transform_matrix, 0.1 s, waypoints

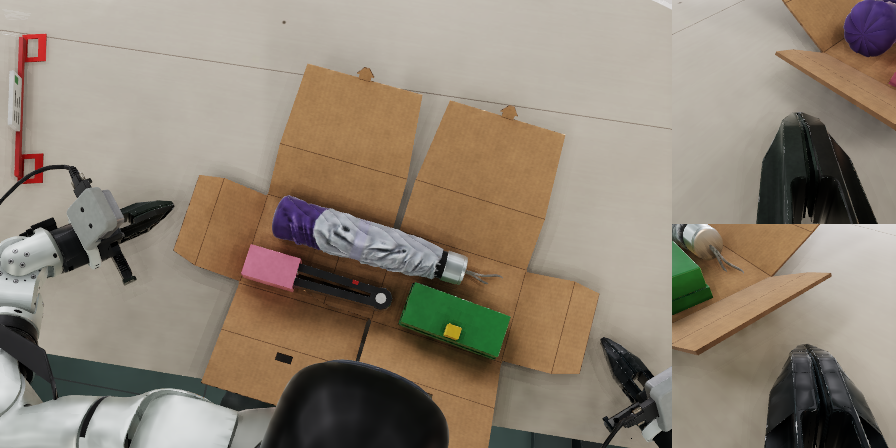R 228 -251 33, 62 70 -34, 75 -66 0, 0. L 215 287 37, 71 -62 -32, -66 -75 -1, 0. Camera 77 26 922, 21 7 -98, 33 -95 0
right matrix: 0.225 0.748 0.624 0.228 0.260 -0.664 0.702 -0.251 0.939 0.004 -0.344 0.033; gripper: 0.000
left matrix: 0.235 -0.661 0.713 0.215 -0.222 -0.751 -0.622 0.287 0.946 -0.012 -0.323 0.037; gripper: 0.000

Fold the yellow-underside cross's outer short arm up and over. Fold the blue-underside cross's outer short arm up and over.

right matrix: 0.221 0.750 0.624 0.228 0.255 -0.662 0.705 -0.251 0.941 0.003 -0.338 0.032
left matrix: 0.255 -0.672 0.695 0.210 -0.236 -0.740 -0.630 0.288 0.938 -0.003 -0.347 0.031
